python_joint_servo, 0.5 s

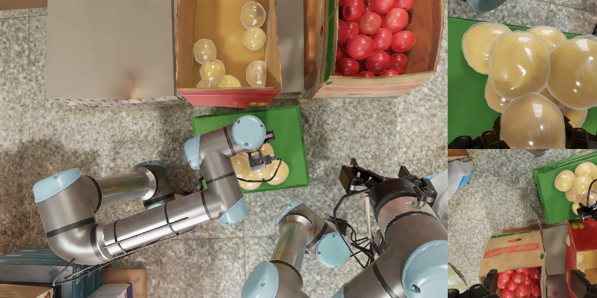R joints 59 -114 48 -49 -77 -28, 261 -226 514, 46 -1 -89, 0 100 -1, 87. L joints 29 -106 103 -88 -90 -85, 299 30 121, -1 0 -100, -40 91 1, 68. Camera 212 4 1205, 5 10 -99, 16 -98 -9
right.servo_j([1.027, -1.987, 0.844, -0.849, -1.343, -0.492])
right.gripper.move(0.087)
left.servo_j([0.508, -1.844, 1.804, -1.528, -1.574, -1.478])
left.gripper.move(0.068)

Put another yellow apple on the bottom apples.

right.gripper.move(0.088)
left.servo_j([0.508, -1.845, 1.805, -1.528, -1.574, -1.479])
left.gripper.move(0.079)
